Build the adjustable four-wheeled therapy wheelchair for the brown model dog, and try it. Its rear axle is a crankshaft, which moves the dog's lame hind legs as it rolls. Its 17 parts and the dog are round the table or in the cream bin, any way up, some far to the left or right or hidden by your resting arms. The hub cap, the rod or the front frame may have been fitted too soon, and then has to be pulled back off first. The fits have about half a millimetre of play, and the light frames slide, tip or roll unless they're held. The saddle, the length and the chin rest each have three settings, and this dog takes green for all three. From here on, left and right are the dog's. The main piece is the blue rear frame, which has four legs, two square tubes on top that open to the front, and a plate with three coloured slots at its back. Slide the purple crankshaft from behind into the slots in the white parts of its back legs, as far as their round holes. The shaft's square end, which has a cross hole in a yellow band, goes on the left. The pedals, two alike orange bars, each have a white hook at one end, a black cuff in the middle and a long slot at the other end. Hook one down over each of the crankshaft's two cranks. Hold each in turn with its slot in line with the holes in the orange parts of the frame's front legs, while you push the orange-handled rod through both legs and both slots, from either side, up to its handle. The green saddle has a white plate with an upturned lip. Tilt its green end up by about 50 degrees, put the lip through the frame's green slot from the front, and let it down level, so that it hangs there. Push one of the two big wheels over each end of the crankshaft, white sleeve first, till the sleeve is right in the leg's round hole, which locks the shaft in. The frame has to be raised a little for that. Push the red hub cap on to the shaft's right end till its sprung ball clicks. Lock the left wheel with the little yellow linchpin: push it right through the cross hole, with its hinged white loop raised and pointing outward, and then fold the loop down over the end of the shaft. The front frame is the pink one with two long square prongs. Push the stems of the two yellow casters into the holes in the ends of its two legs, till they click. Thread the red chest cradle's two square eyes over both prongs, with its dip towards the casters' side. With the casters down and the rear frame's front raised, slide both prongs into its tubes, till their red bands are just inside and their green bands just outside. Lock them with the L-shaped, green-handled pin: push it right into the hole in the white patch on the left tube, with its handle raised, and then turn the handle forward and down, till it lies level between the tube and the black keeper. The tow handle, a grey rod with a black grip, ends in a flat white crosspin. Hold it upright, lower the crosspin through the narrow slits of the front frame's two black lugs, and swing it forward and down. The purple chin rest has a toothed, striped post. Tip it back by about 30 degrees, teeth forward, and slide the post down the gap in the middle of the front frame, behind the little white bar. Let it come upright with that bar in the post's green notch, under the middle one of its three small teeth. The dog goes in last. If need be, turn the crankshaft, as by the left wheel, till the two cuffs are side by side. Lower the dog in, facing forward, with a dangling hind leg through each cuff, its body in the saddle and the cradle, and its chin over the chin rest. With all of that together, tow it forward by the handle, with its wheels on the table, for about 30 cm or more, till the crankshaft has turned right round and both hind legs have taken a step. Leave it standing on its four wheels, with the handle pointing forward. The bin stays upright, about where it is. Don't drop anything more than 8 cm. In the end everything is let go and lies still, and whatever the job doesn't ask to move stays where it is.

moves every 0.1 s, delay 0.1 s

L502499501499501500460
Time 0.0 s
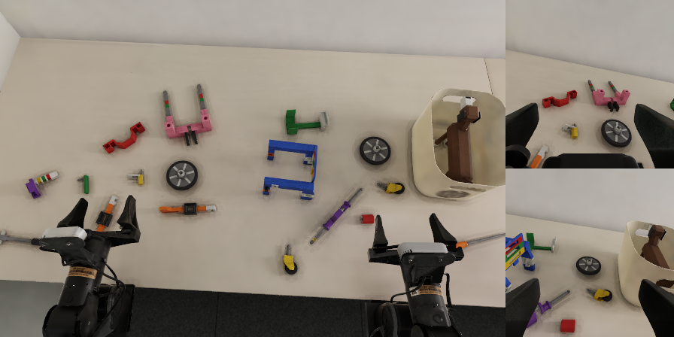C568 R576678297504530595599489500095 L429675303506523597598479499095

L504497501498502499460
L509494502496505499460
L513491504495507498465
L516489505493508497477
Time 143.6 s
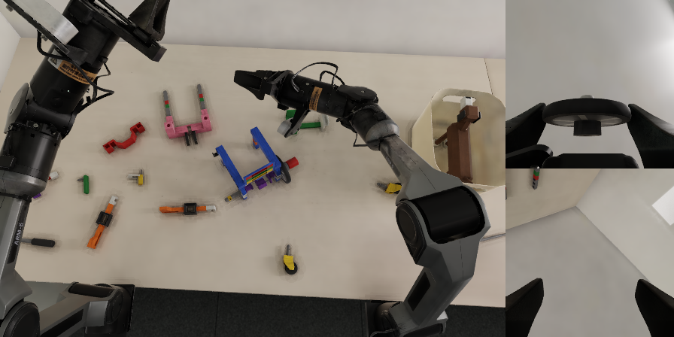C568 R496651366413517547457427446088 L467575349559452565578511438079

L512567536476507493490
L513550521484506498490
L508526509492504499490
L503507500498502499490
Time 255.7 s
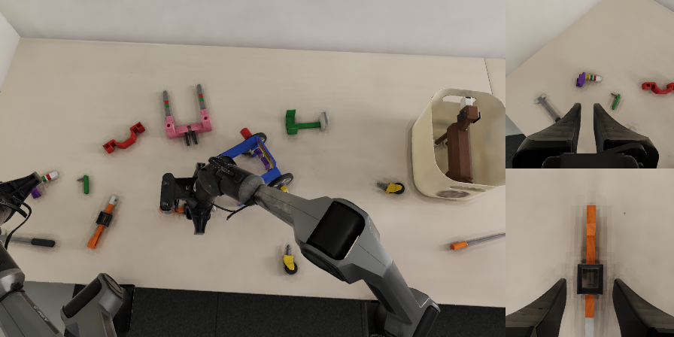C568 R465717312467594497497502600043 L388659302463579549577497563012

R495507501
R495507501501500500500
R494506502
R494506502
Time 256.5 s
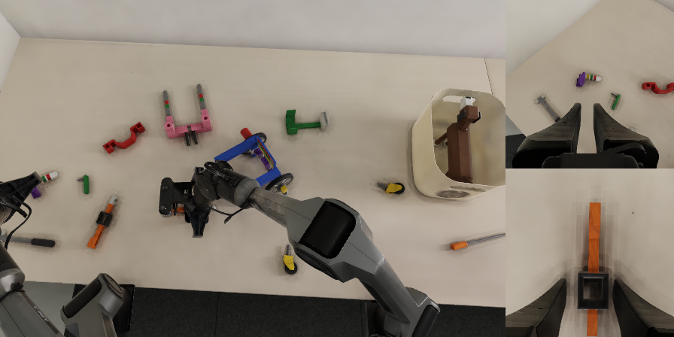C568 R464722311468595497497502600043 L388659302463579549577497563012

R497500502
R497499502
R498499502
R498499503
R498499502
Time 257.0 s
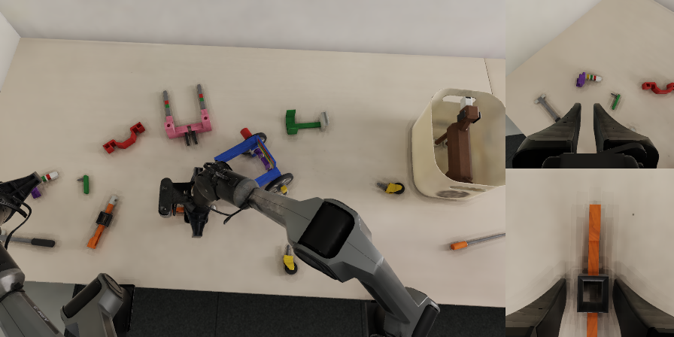C568 R463722311467594497497502600043 L388659302463579549577497563012

R499499502
hold
hold
hold
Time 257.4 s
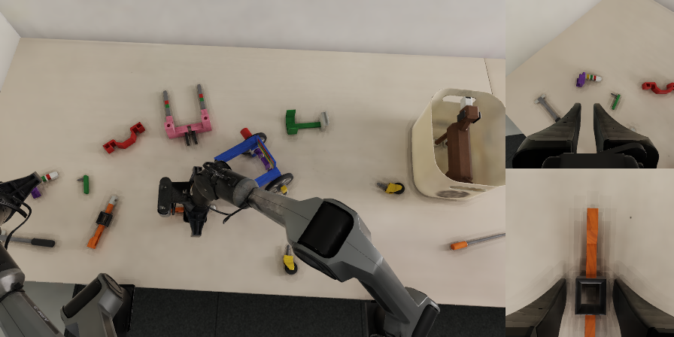C568 R463722312467594497497502600043 L388659302463579549577497563012

R501501500500500500460
R500500500500500500460
R500501500500500500471
R500500500501499500475
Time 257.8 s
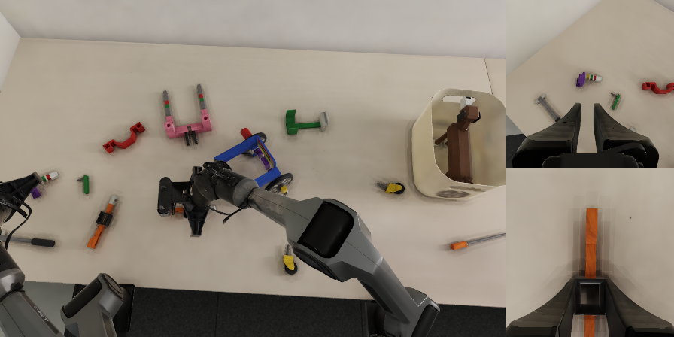C568 R463722312467594497497502600025 L388659302463579549577497563012

R500500500501499500475
R500500500500500500475
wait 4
R500498500 L493496505501502505515
R500496500 L485493511501503510515
R500489500 L475484527502509521508
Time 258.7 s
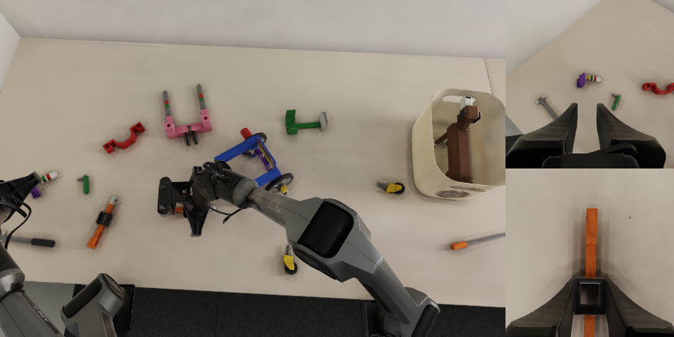C568 R463722312467594498497501600025 L386658302460577550577499563025

R500482500 L469476541503513530500
R502470504502499500490 L476469554506519534500
R503459508504498501490 L485465562508522535500
R506447517509497503490 L501465565509526533500
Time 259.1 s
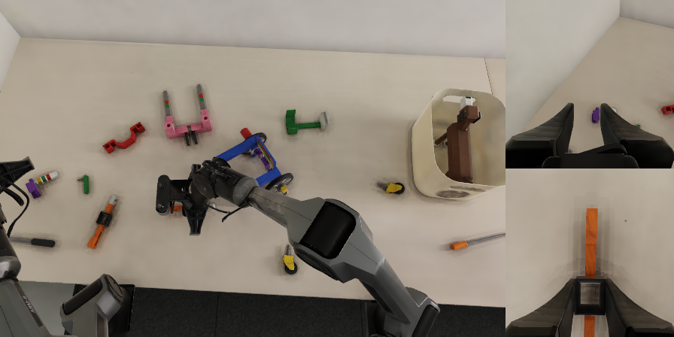C568 R463716313467594499496499600025 L378651317447558562584523549026

R509440526512496504490 L514467566509528530500
R516439537517495503490 L528471563510529527500
R521440544521494502490 L538474560510530524500
R525442547523494500490 L548478554510531521500
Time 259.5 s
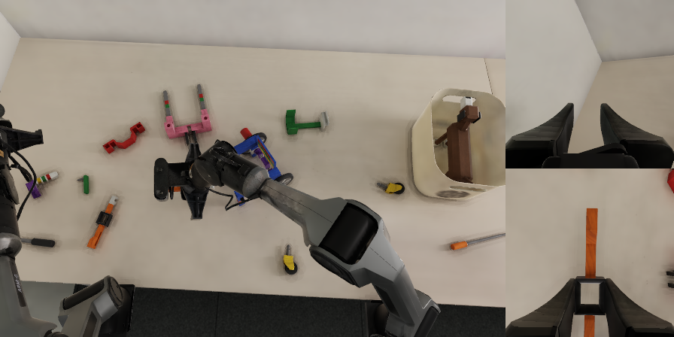C568 R465698324462592513491483598025 L384642338456536582585545526026

R528444549524494499490 L552484548509529519500
R520461533516496499490 L538491531505522512500
R522460532517496498490 L544496526504524509500
R525456535519496498490 L554499526503527509500
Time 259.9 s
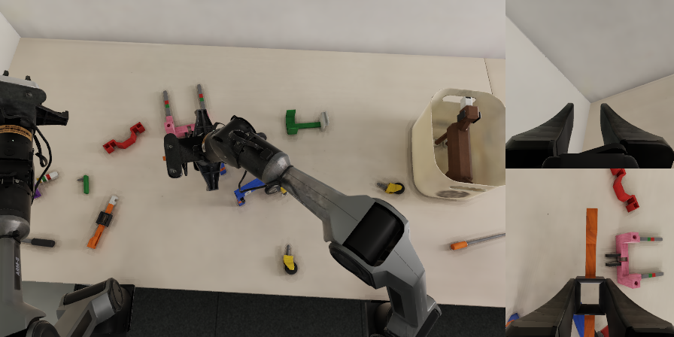C568 R472685337462588529485463592025 L396637350474522594580559508026

R531447541523496497490 L567500525504531509500
R536440546526497496490 L573500522505533509500
R537438544526497495490 L575501515506533508500
R538438541526497494490 L576504510505533507500
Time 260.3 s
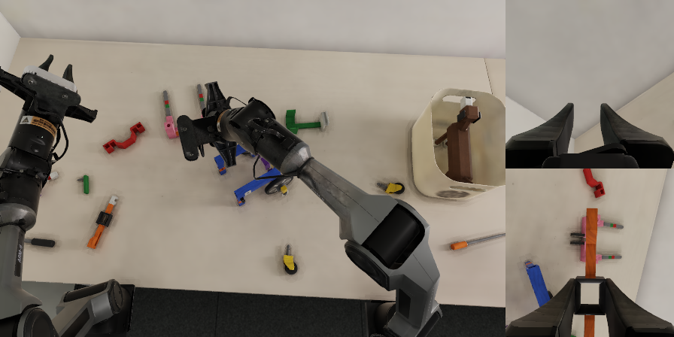C568 R482669351465581548478443579025 L417637358507516598572567484026

R536444534523498494490 L576507502504533507500
R533448528521499495490 L576510496503533506500
R525459520516500496490 L575512488502533505500
R519467515513500497490 L574514483501533504500
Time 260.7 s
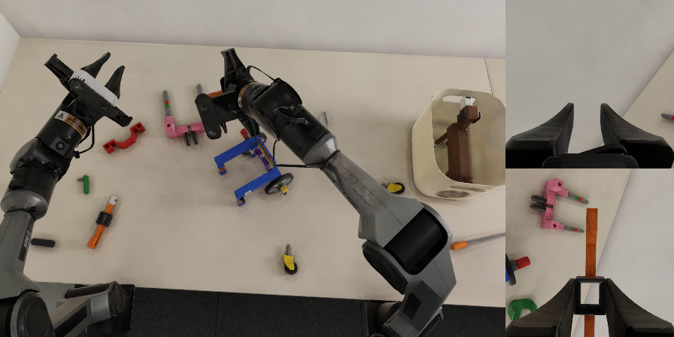C568 R492654361470571564471430565025 L441640359541514590558573463026

R511478509508500499490 L570516476500533503500
R507485505505500500490 L567517471499533502500
R504489503503500501490 L557515472498529501500
R503490502 L548514474498524501500
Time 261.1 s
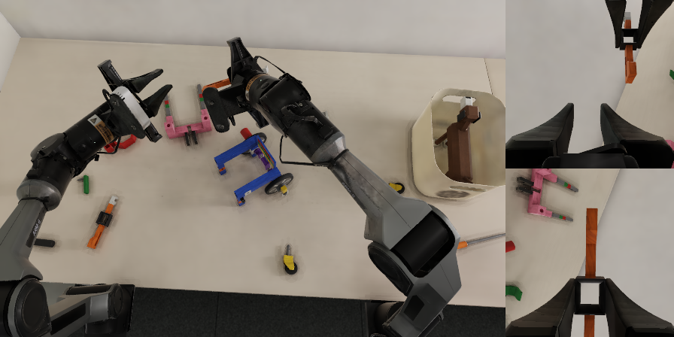C568 R494651362471569567469427561025 L462644351570516570538575445026

R503489502502500502490 L533509487498515500500
R503489502502500502490 L523505498499508499500
R502491502 L512502503
R501494501 L506501503
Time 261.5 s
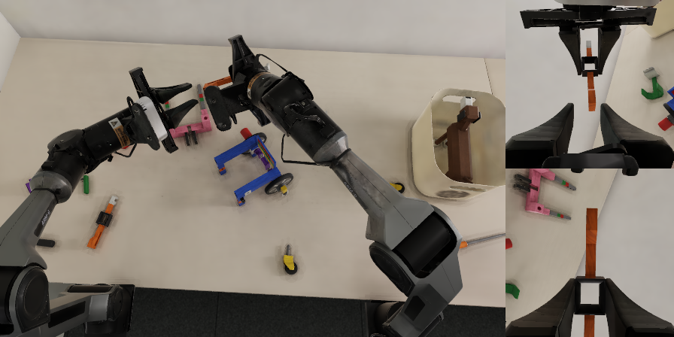C568 R495649363471567568469426560025 L471647349578518560529574440026

R499498500 L502500502
L501499501
L501499501
L501499501
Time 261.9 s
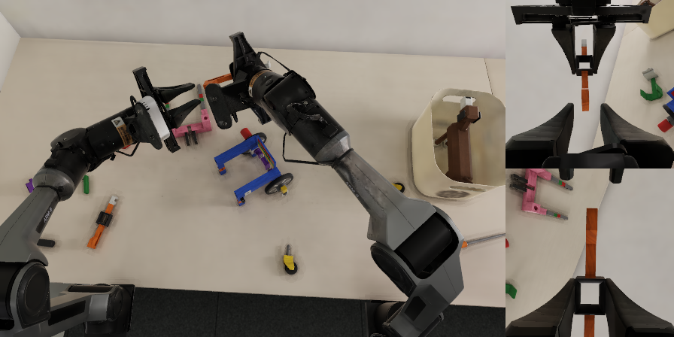C568 R495648363470567568470426560025 L471647349578517560529574440026

hold
hold
hold
hold
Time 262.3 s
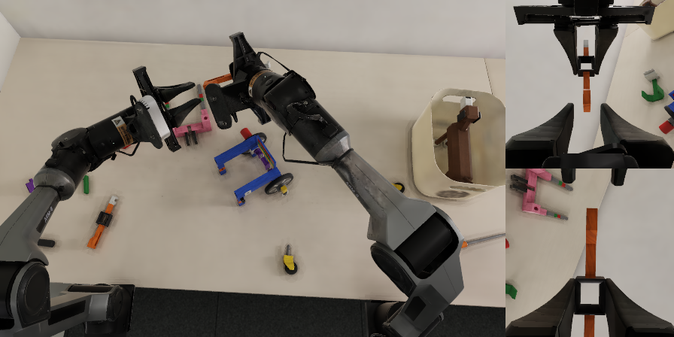C568 R495648363470567568470426560025 L471647349578517560530574440026

L504501503
L508501506
L511501509499499499500
L511502512
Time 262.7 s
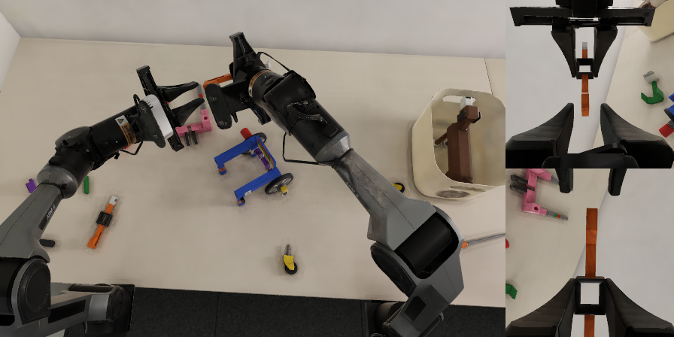C568 R495648363470567568470426560025 L474647350579516559530573439026

L510502513
L510502513499498499500
L508502511
L506502509
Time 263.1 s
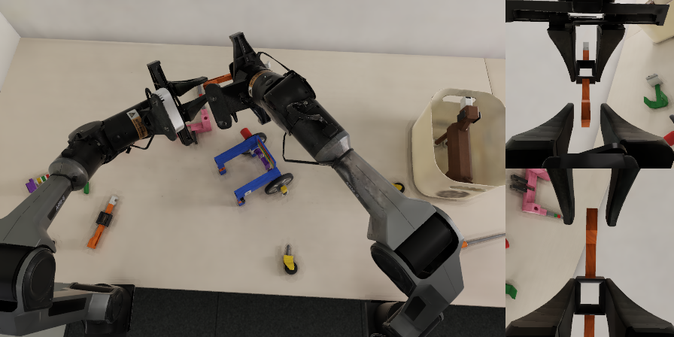C568 R495648363470567568470426560025 L478648354579516560532572438026

L502501506
L500500504
L499500502
L499500502
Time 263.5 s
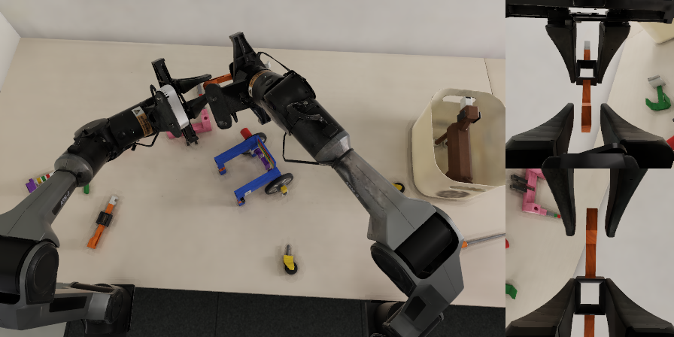C568 R495648363470567568470426560026 L479648355579516560532572439026

L499500502
L499500502
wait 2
L500500500500500500473
L500500500500500500473
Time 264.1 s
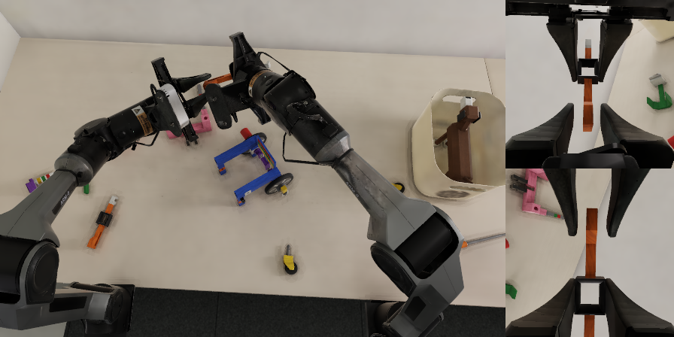C568 R495648363470567568470426560026 L478648355578516560532572439012

L500500500500500500487
L500500500500500500492
L500500500500500500492
L500500500500500500492
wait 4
R500500500500501500514
R501500500500501500509
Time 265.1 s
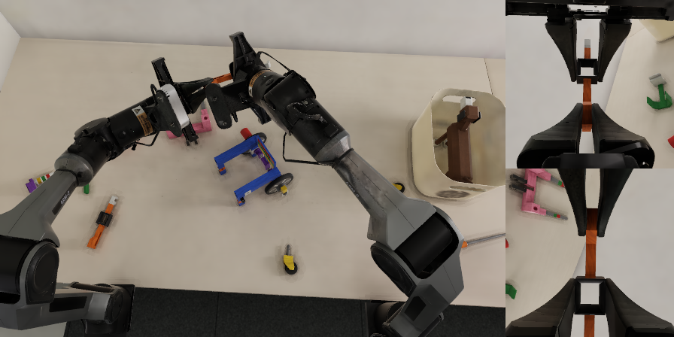C568 R495648363470567568470425559026 L478648355578516560532572439008

R501500500500501500507
hold
hold
hold
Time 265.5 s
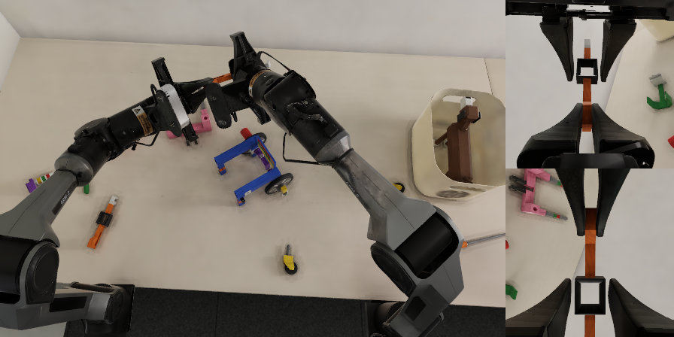C568 R495648363470567568471425560035 L478648355578516560532572439008

hold
hold
hold
hold
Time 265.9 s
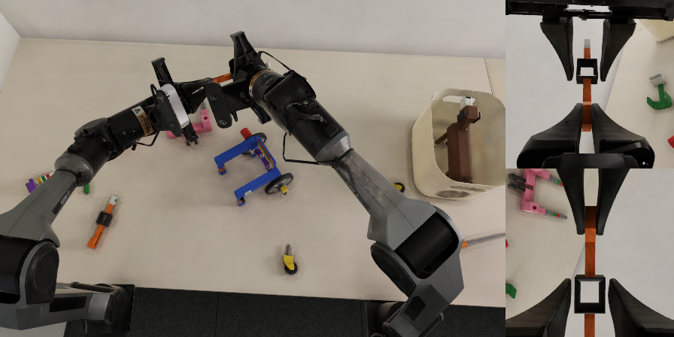C568 R496648363470566569471425560035 L478648355578516560532572439008

R501499498
R501497496
R503494492
R506490488
R509487484
R510486482
R511478479500500502500
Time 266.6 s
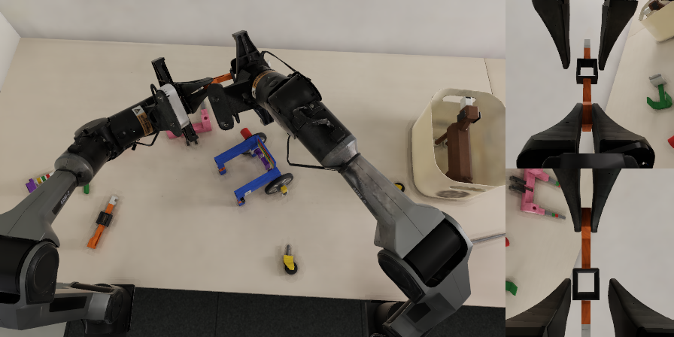C568 R497643360470565569471424559035 L478648355578516560532572439008

R511469476501500504500
R507474476497502518500
R503483476492503530500
R502494483488506540500
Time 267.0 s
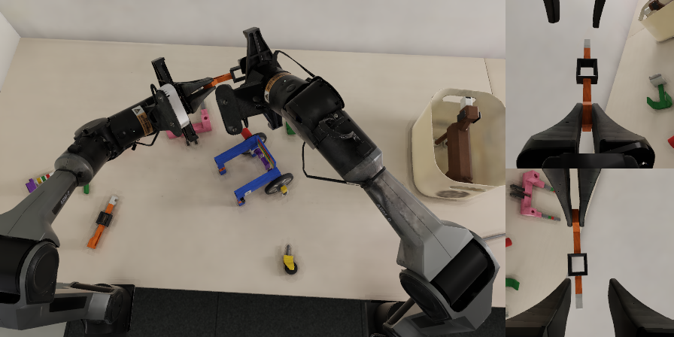C568 R499634352462561569483422560035 L478648355578516560532572439008

R505498492488510543500
R515499500489515543500
R522498504490518542500
R533499508491522541500
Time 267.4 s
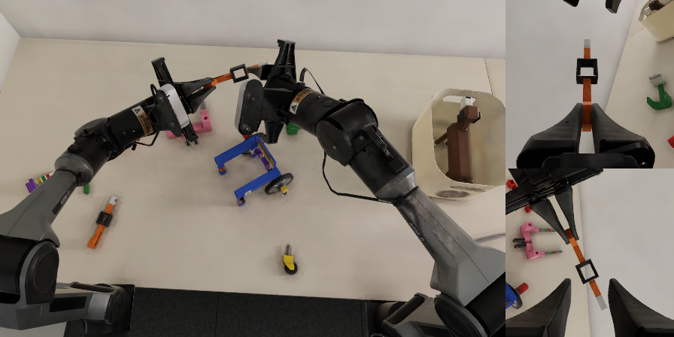C568 R502636349446549569526432569035 L478648355578516560532572439008

R541500511492525540500
R552504512492529538500
R560508513493531535500
R568513510494533533500
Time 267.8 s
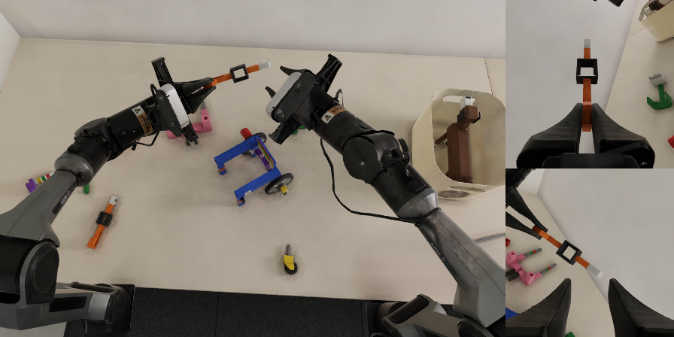C568 R516638351452534581569458559035 L478648355578516560532572439008

R573517508494534530500
R576521502495535527500
R578524498495535524500
R577527492496534520500
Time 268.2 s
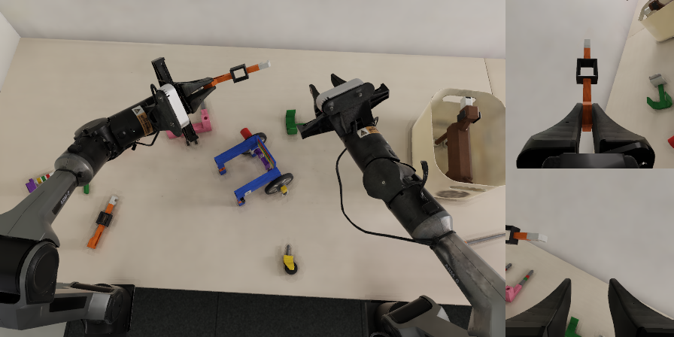C568 R539645351475528593595487529035 L478648355578516560532572439008

R577530488496533517500
R574531482496532515500
R573533478496532514500
R571534472496532512500
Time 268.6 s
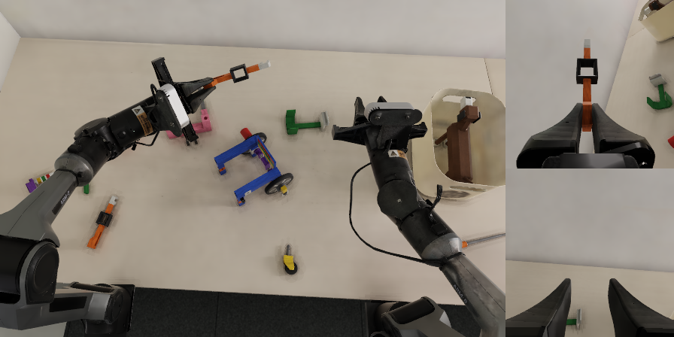C568 R562655346503530595600505495035 L478648355578516560532572439008

R569535468495531511500
R566535463495531509500
R564535460495530508500
R560536455495530507500
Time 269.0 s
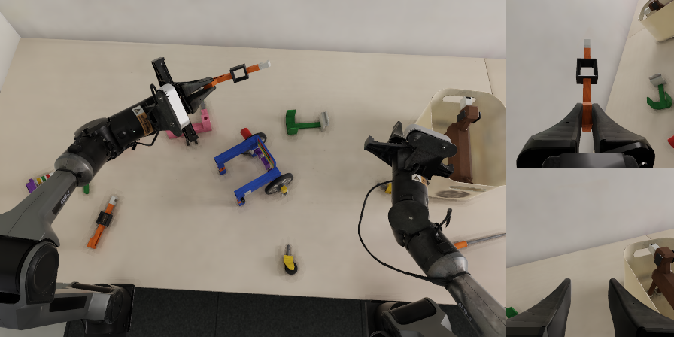C568 R583665334531536588591515462035 L478648355578516560532572439008

R558537452494530506500
R554538448493529505500
R552539446492529505500
R547539442491529504500
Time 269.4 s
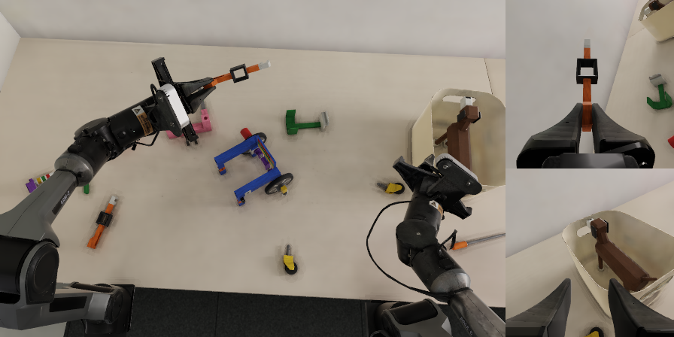C568 R600677318553544572574517435035 L478648355578516560532572439008

R544540440491529504500
R538546442488529506500
R533553445485529509500
R522562455483527514500
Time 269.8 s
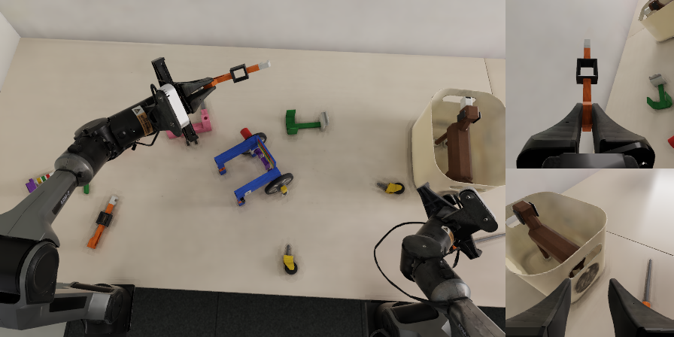C568 R612690300569554548548515414035 L478648355578516560532572439008

R513570462481525517500
R506564472484520517500
R504555478488516515500
R505536488493509510500
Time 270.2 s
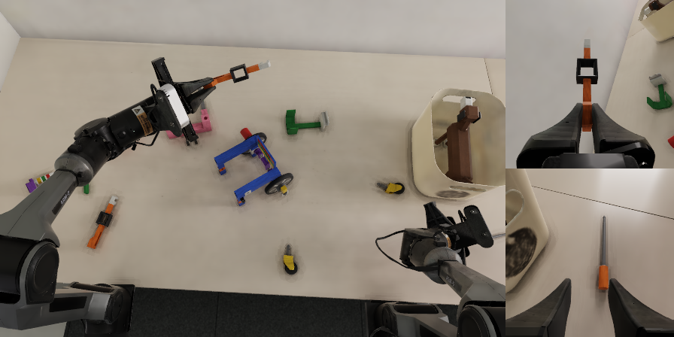C568 R615710288567572518523503403035 L478648355578516560532572439008

R506522496497504505500
R504511500
R502506500
R500504499
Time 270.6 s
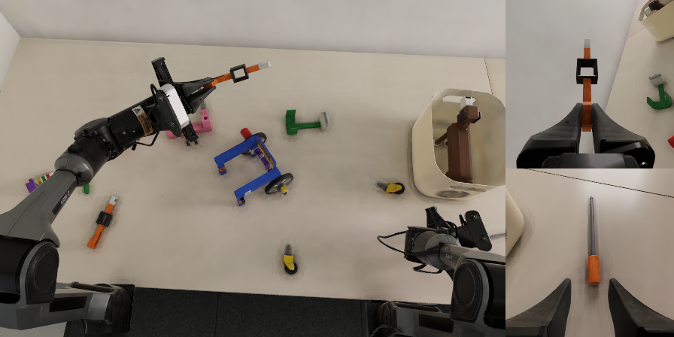C568 R617714288565575514519503402035 L478648355578516560532572439008

R499504499
R499504498
R499504498
R500503499
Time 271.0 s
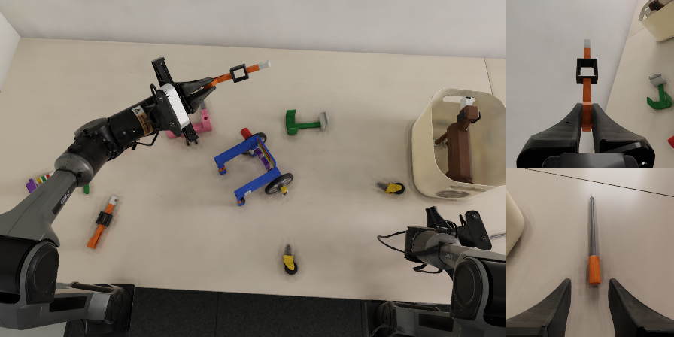C568 R617715287565575514519502402035 L478648355578516560532572439008

R500502499
hold
hold
hold
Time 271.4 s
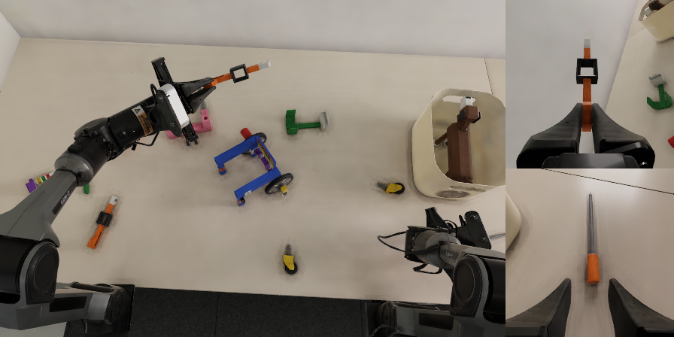C568 R617715287564576513519502402035 L478648355578516560532572439008

R502502500
R504504500499498500500
R506505499
R506506499500498499500
R504505498
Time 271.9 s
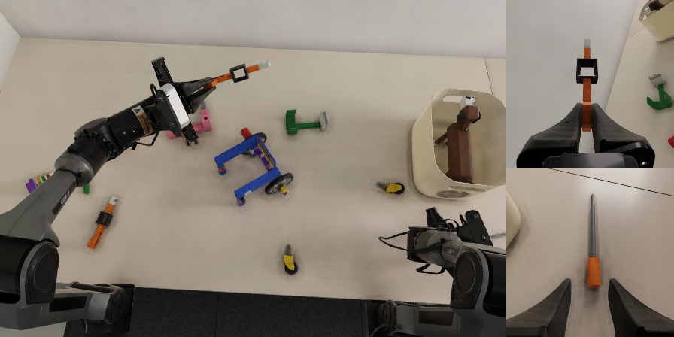C568 R618717288564575514521501402035 L478648355578516560532572439008

R504505497
R506505495500499499500
R505505494
R505505495
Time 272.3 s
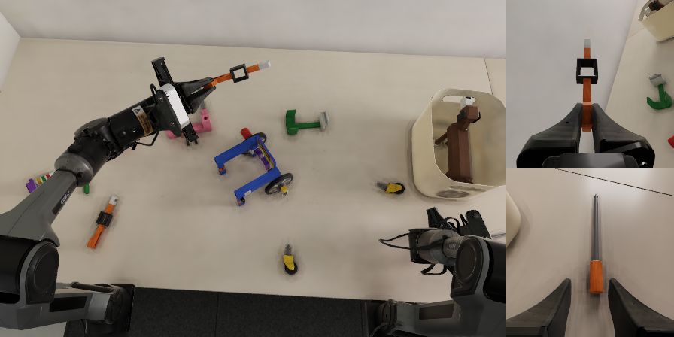C568 R620718288564575516524501403035 L478648355578516560532572439008

R505505496
R505504496
R506504496
R507504497
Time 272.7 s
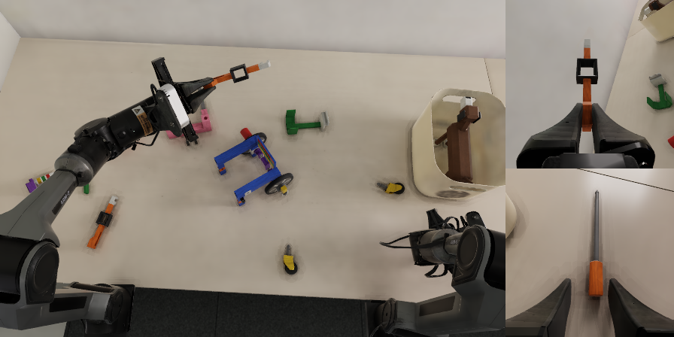C568 R620721288563576516524501403035 L478648355578516560532572439008

R507502497
R507502498
R508502499
R508501499
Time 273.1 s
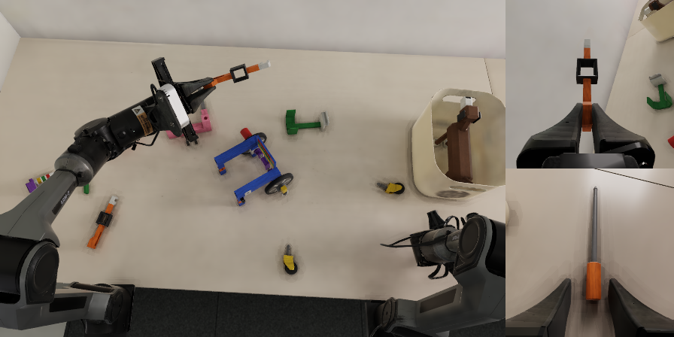C568 R622723288563576516524500403035 L478648355578516560532572439008

R507500500
R500500500500500500500
R500500500
hold
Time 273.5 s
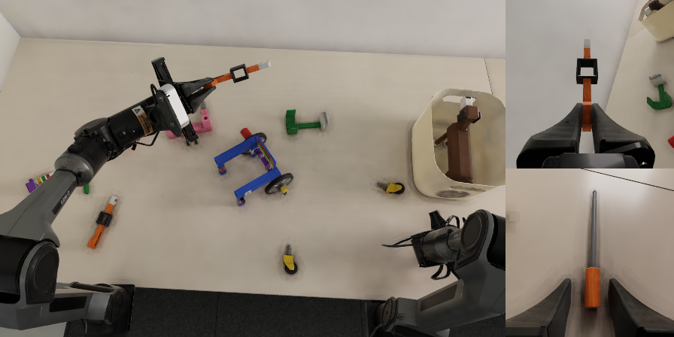C568 R623723288564576516524500403034 L478648355578516560532572439008

hold
R499500499500501500466
R499500499500501500466
R499500499500500500480
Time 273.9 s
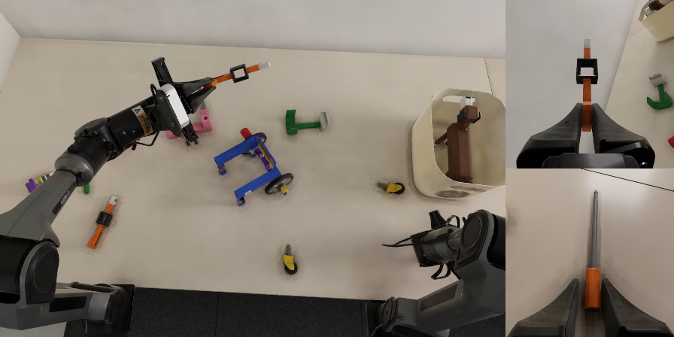C568 R623723288563576516524500403013 L478648355578516560532572439008

R500500499500500500488
R500500499500500500488
R499500499500500500488
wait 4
R500498499 L500507493495500499492
R500495499 L501514487490499499492
